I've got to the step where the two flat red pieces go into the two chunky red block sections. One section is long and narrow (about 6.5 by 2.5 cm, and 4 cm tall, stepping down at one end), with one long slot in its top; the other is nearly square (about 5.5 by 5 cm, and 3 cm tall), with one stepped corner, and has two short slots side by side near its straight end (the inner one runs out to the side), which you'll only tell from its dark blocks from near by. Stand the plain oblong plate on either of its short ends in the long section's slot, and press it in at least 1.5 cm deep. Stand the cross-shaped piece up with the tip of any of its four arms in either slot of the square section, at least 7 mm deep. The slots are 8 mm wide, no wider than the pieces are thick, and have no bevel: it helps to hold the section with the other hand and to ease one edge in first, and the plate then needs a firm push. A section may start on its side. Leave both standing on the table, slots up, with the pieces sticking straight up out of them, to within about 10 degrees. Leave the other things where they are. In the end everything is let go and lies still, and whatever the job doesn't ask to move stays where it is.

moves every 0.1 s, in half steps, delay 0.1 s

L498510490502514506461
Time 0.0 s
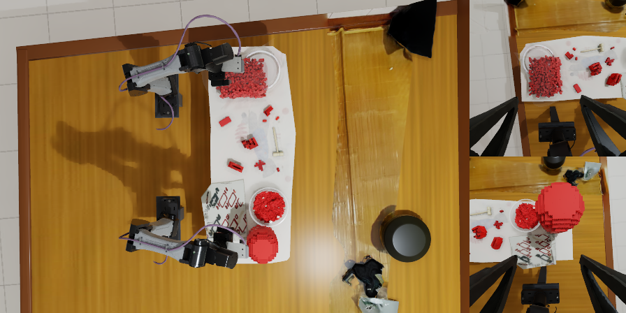C592 R488929165546589500500500400090 L483929325544590499501498400090

L495522480502530510461
L493532472504542516478
L491538466505550518500
L489540462505554520500
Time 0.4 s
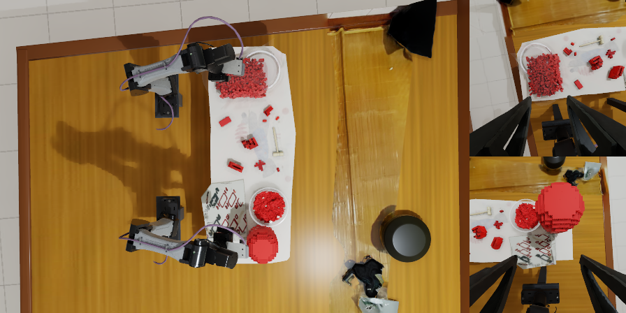C592 R488929165546589500500500400090 L483931324540592496489500401051

L487540462507556518500
L487538462507556518500
L485538462509556518500
L485538464509556518500
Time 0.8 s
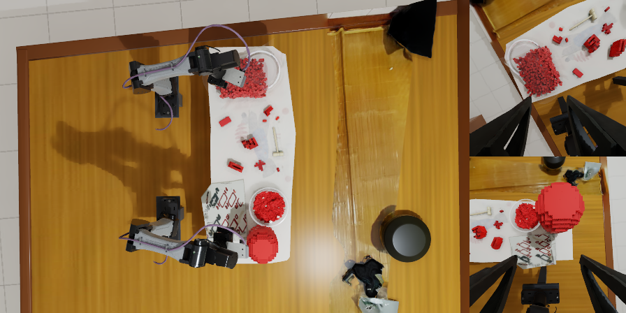C592 R488929165546589500500500400090 L482938318529595490461502408050

L485538466510556516500
L485538470512554516500
L485538472514554516500
L485538474516554514500
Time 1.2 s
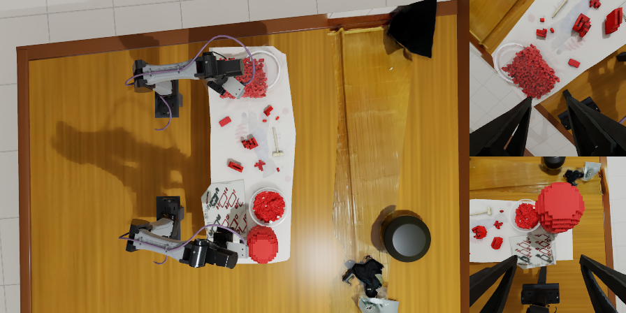C592 R488929165546589500500500400090 L481942313520597488440503420050

L483540474516552514500
L485538476518552511500
L489538478518552509500
L493538480518552507500
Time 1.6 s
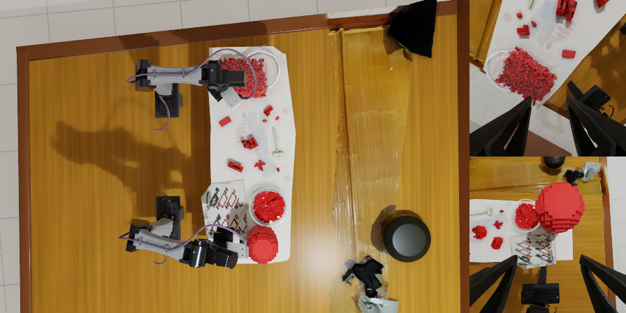C592 R488929165546589500500500400090 L478948308512599491421504439050

L493538480518552507500
L495536480520552505500
L495536480520552503500
L495536480520552501500
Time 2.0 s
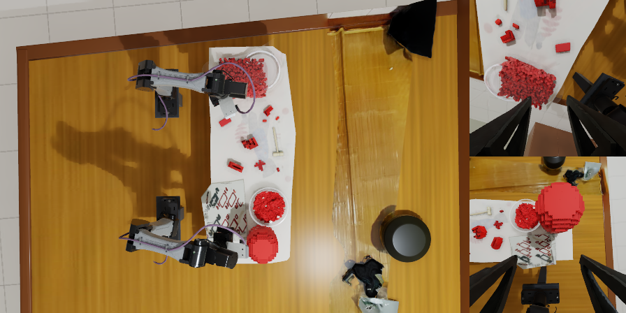C592 R488929165546589500500500400090 L477953304507600497408505462050

L495536482520552501500
L497536482520552499500
L497536482520552499500
L497536482520552497500
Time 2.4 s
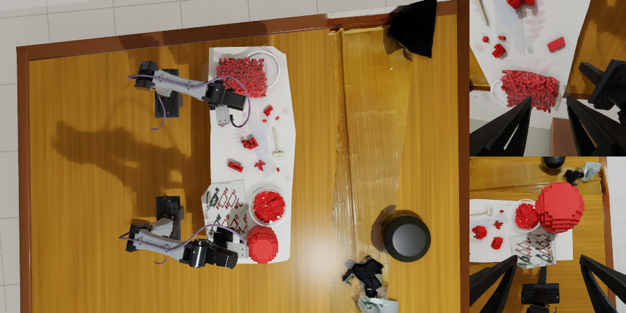C592 R488929165546589500500500400090 L476959300507600505401507488050

L499534480520552495500
L499534482520552493500
L501532482520550493500
L501530482518550491500
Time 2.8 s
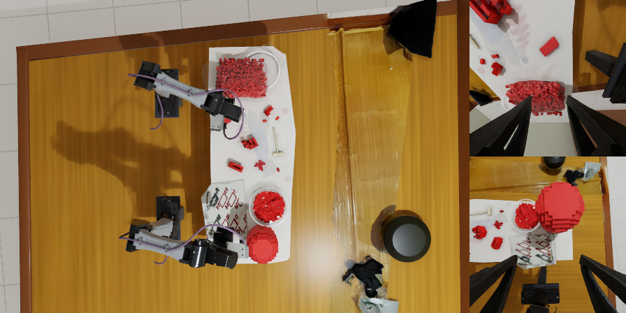C592 R488929165546589500500500400090 L475966295510599512402507518050

L503528482518550489500
L503528482516552488500
L503526482516552486500
L505524480514552484500
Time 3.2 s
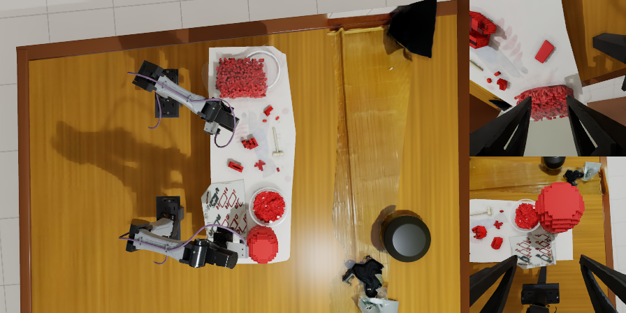C592 R488929165546589500500500400090 L474972292516597516409508540050

L505524480514552484500
L507526478511552482500
L507526478511552482500
L509526478511552482500
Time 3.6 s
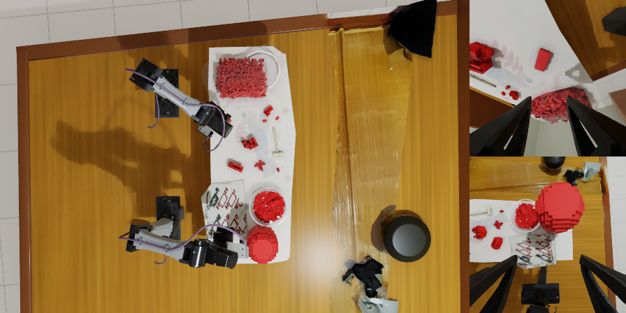C592 R488929165546589500500500400090 L473977289526595516423510563050

L511524478509552480500
L511526478507542482500
L511524478506532484500
L513520478504522488500
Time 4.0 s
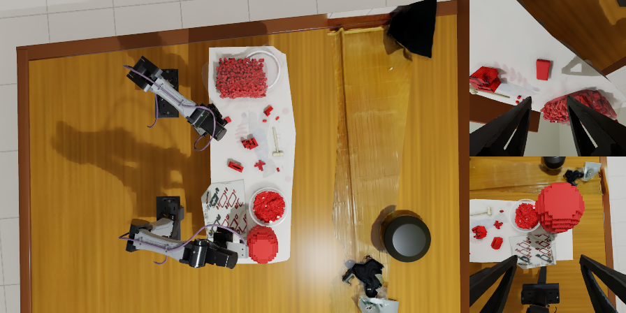C592 R488929165546589500500500400090 L472983286535593513441511580050

L512516484502516490500
L508518490502510494500
L504520494502506496500
L502520496
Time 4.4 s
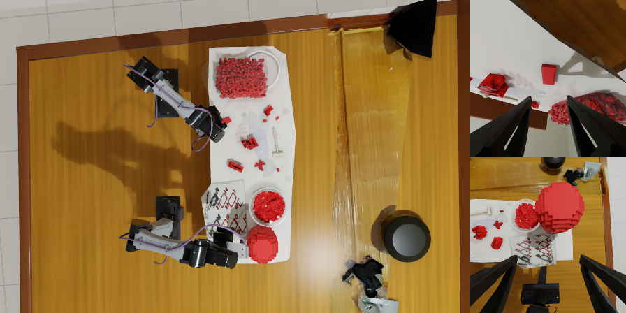C592 R488929165546589500500500400090 L473986284540591510448514584050

L502520496
L502520498
L500516498
L500510500
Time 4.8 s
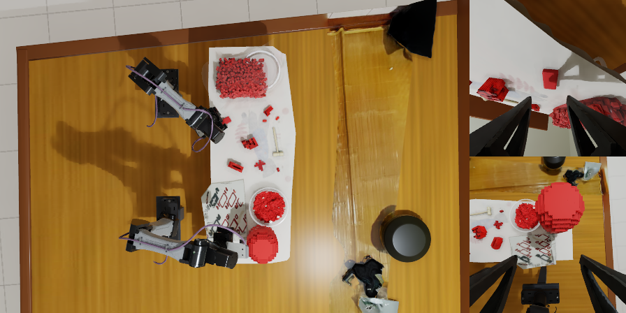C592 R488929165546589500500500400090 L474989283541591510449514585050

L500506500
L500504502
L498504504
L498504504
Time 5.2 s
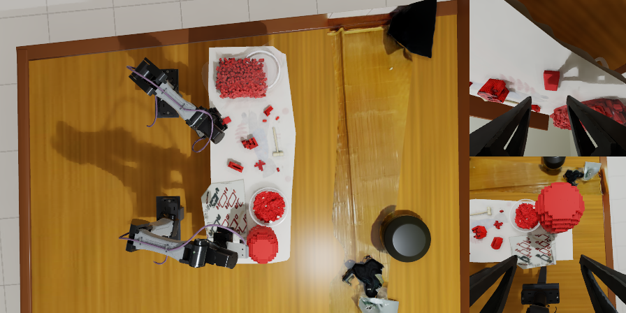C592 R488929165546589500500500400090 L474989283541591509449515585050

L498504504
L498504504
L498504504
L496504504
L496504504
L496504504
L498504504
L498502502
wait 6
L498512496506500506500
L496522490510500512500
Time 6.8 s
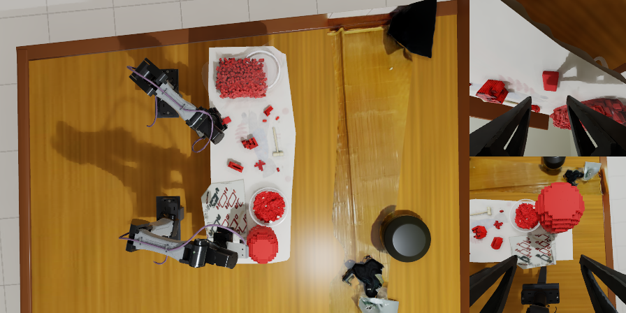C592 R488929165546589500500500400090 L474990283541590510449513585050

L498518490508500510500
L504512490504498506500
L506506494502496504500
L506510494504496506500
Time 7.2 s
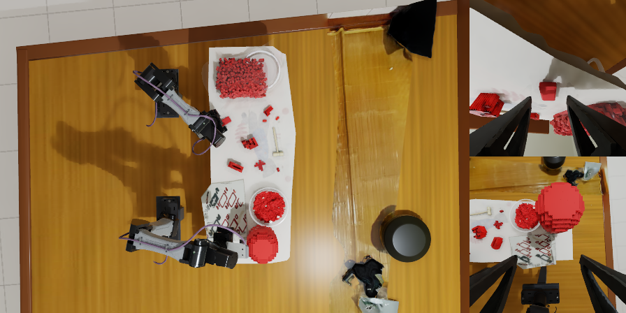C592 R488929165546589500500500400090 L472994282536592515450505586050

L506506494
L504506496502498504500
L504506496502498504500
L504508496504498504500
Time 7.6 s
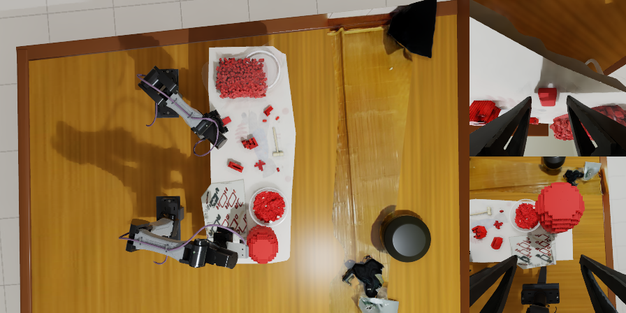C592 R488929165546589500500500400090 L472997283533593518450501586050

L506506496
L506502496502498502500
L506498494
L506498494
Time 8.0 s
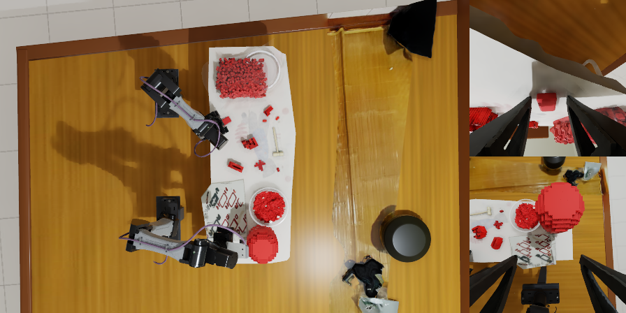C592 R488929165546589500500500400090 L472998282531593520450498586050

L504498496
L502498498
hold
L502498498
hold
L502498498
L502498498
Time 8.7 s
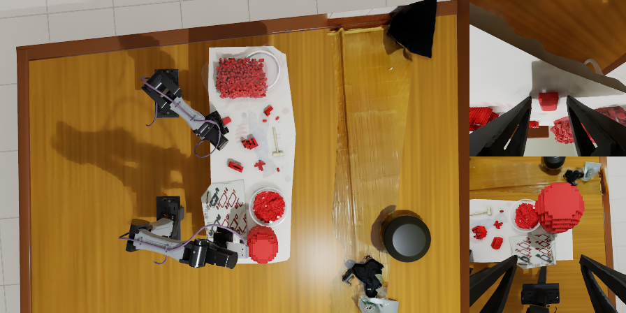C592 R488929165546589500500500400090 L473998282531593520450498586050

L502498496
L500498496
hold
hold
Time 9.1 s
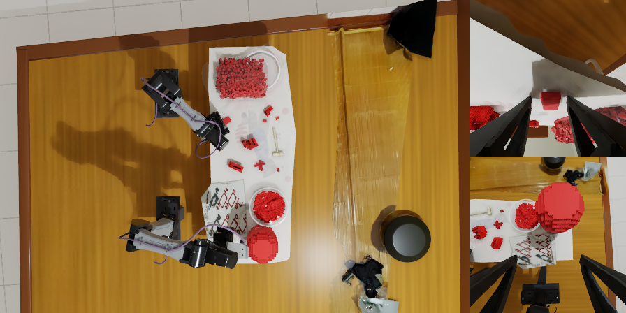C592 R488929165546589500500500400090 L473998282532593520449499586050

hold
L498498500498500502460
L498498500498500502460
L500498500500500502468
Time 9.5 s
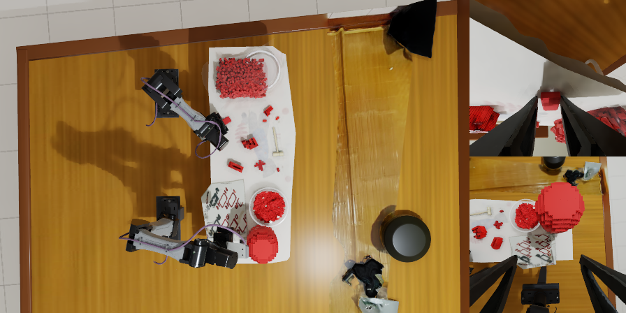C592 R488929165546589500500500400090 L473998282531593520449499586027

L500498498500500500479
L500498498500500500479
L498500500500500500478
hold
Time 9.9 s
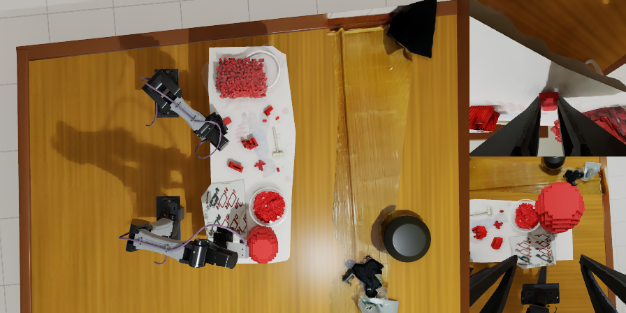C592 R488929165546589500500500400090 L473998281531593520449499586023

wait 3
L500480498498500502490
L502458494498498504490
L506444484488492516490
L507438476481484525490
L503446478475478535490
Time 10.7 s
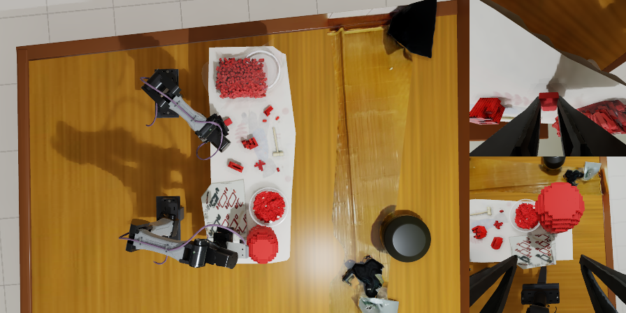C592 R488929165546589500500500400090 L475993279528594518447500585023

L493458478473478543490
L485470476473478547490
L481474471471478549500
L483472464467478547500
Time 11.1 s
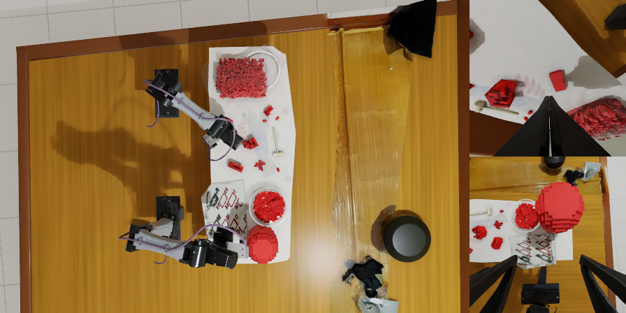C592 R488929165546589500500500400090 L479985275512599507437503578000

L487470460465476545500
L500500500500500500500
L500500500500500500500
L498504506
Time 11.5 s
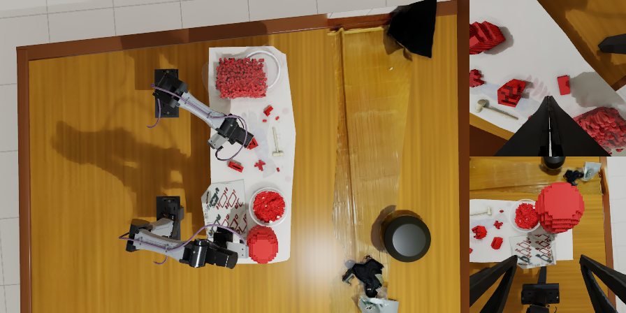C592 R488929165546589500500500400090 L480982271499600497430502572000

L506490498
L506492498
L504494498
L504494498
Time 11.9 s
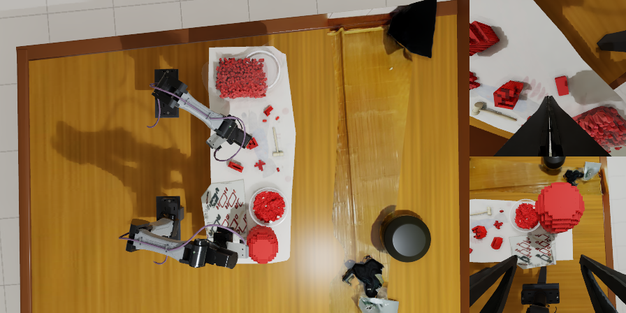C592 R488929165546589500500500400090 L480982271500600498431501572000

L502482502504490488540
L502468504509480478540
L496466514515472468536
L489470522519470463511
L487494532523466463506
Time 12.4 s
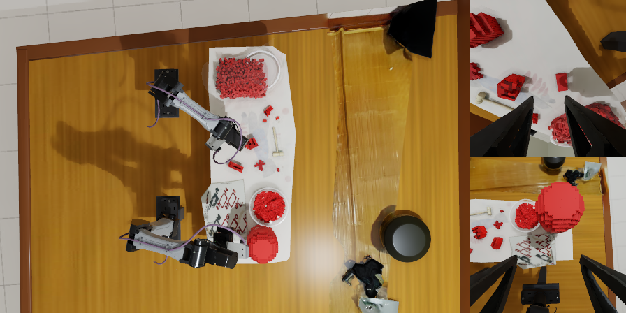C592 R488929165546589500500500400090 L479979272509599504426505567047

L493512534525464463500
L499526528521468467500
L507526522515476474500
L510522516507482478500
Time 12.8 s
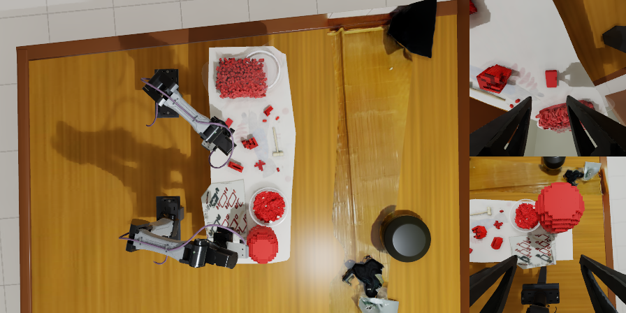C592 R488929165546589500500500400090 L475982276521596520418506557050

L512518510503488482500
L508520506502492488500
L508518502502496490500
L506520500502498494500
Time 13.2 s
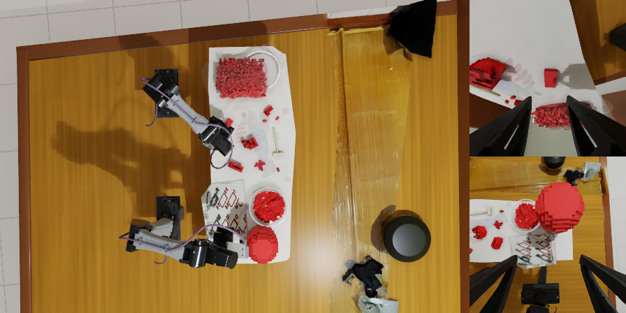C592 R488929165546589500500500400090 L476985277525594522416510553050

L504524502
L502524502
L502520504
L502514502
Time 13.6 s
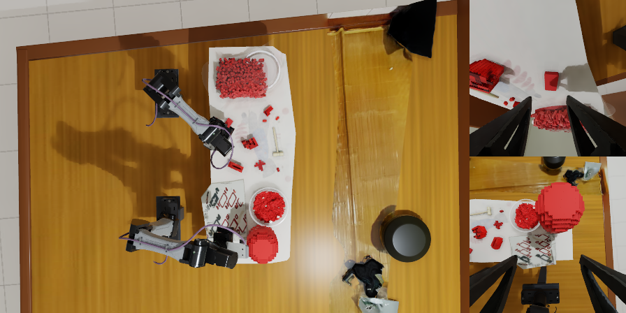C592 R488929165546589500500500400090 L476987277526594523415510552050

L502510502
L502506502
L500506504
L500506504
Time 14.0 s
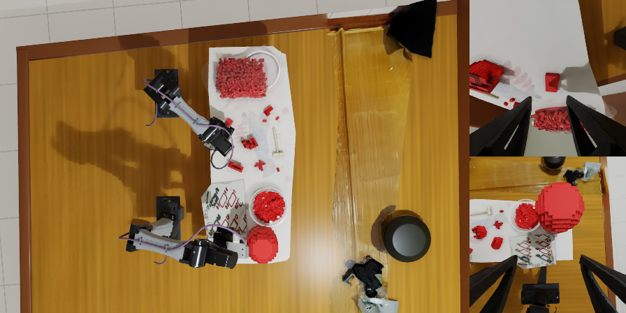C592 R488929165546589500500500400090 L476988277526594522415511552050

L500506504
L500506504
L500506504
L500506504
L500506504
L500504502
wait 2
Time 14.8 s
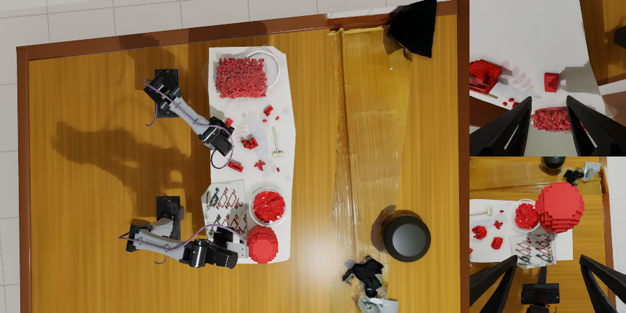C592 R488929165546589500500500400090 L476988278527593523416511552050

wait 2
L504516500504502504500
L508526500506504506500
L508524498506504506500
L510518496504504504500
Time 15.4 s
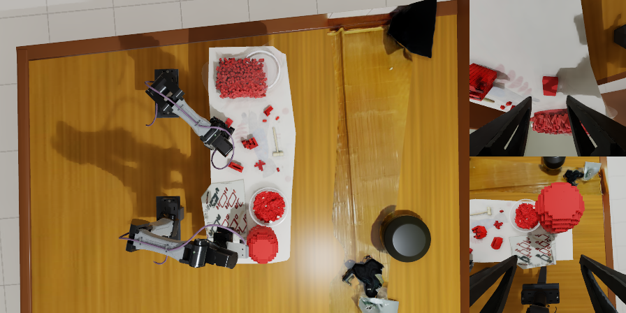C592 R488929165546589500500500400090 L476992278525593526415508553050

L510512494504504504500
L510512494504504504500
L510508494504504504500
L512504494
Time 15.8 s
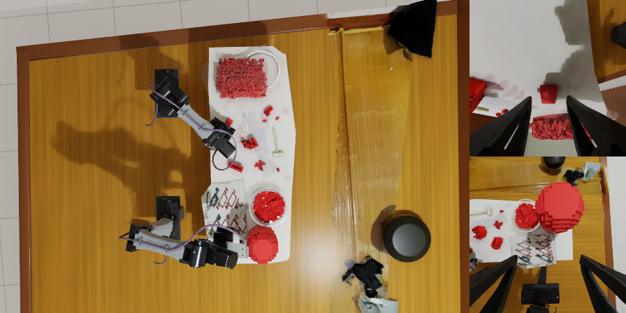C592 R488929165546589500500500400090 L476996278522593529415504553050

L512504492502504502500
L512504494
L510504492502504504500
L510502494
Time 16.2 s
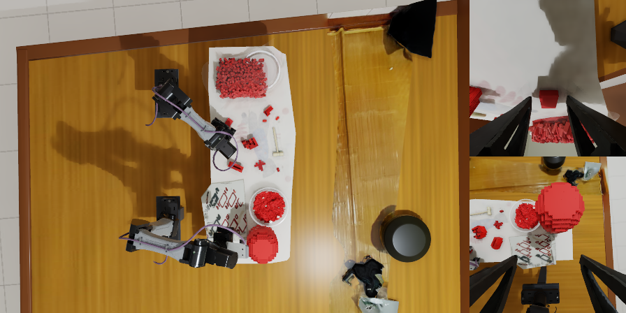C592 R488929165546589500500500400090 L476998278520593530415501553050

L510498492
L508494494
L508492494
L508492494
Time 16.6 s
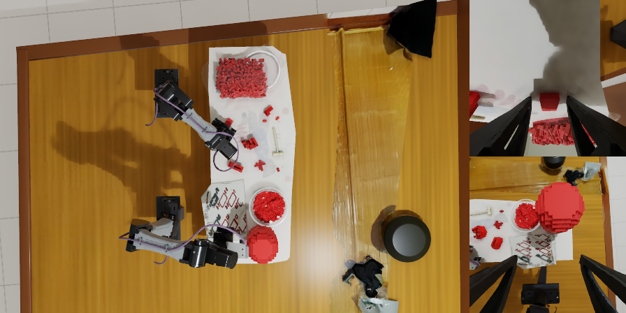C592 R488929165546589500500500400090 L476999278520593531416500554050

L508492494
L508492494
L508492494
L506494496
L502496498
hold
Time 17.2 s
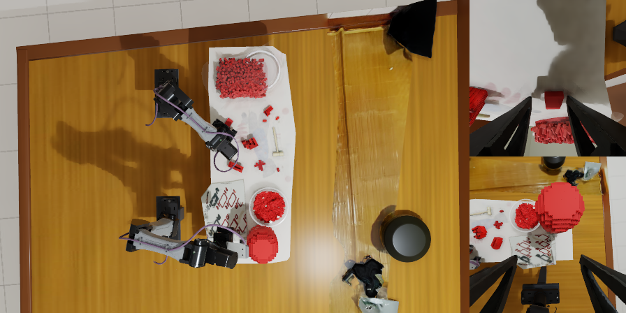C592 R488929165546589500500500400090 L477998277521593530416501555050

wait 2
L492502506
L488504508
L488506508
L488506508
L490504506
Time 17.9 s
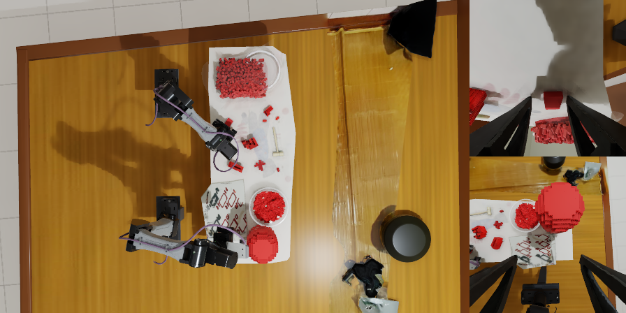C592 R488929165546589500500500400090 L477998277520593530417500555050

L492502504
L492502504
L494500502
hold
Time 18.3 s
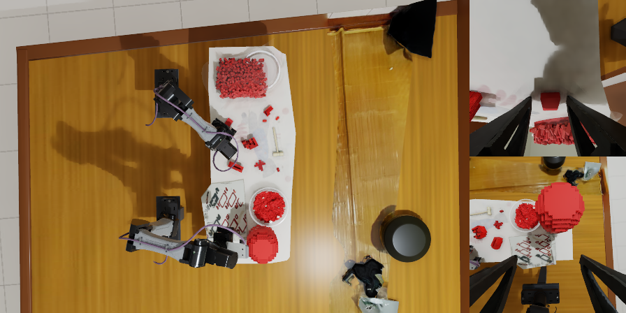C592 R488929165546589500500500400090 L476998278520593531417500555050

hold
hold
hold
hold
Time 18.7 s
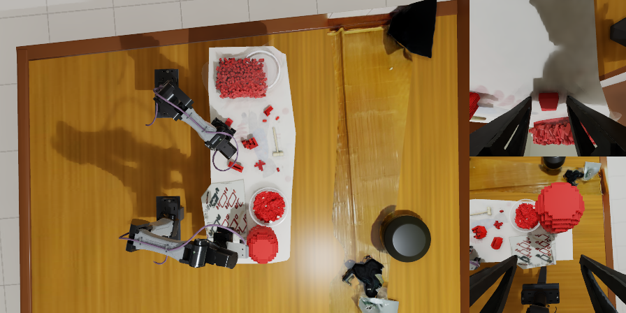C592 R488929165546589500500500400090 L476998278520593531417499555050

hold
hold
hold
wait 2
L500500500500500500460
